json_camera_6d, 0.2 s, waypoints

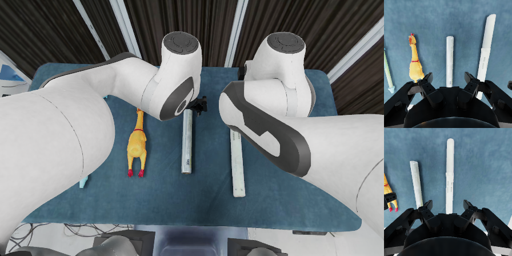R 174 -36 702, -1 39 92, 100 1 0, 85. L -26 -49 720, -2 36 93, 100 0 2, 85. Camera 850, -1 -39 -92
{"right": {"position": [0.174, -0.036, 0.702], "rotation": [0.006, -0.922, 0.386, 1.000, 0.009, 0.004], "gripper": 0.085}, "left": {"position": [-0.026, -0.049, 0.720], "rotation": [-0.006, -0.933, 0.360, 1.000, 0.001, 0.018], "gripper": 0.085}}

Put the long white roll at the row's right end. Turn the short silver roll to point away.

{"right": {"position": [0.178, -0.037, 0.704], "rotation": [0.018, -0.921, 0.390, 1.000, 0.012, -0.017], "gripper": 0.085}, "left": {"position": [-0.024, -0.043, 0.710], "rotation": [0.013, -0.921, 0.389, 1.000, 0.006, -0.018], "gripper": 0.085}}
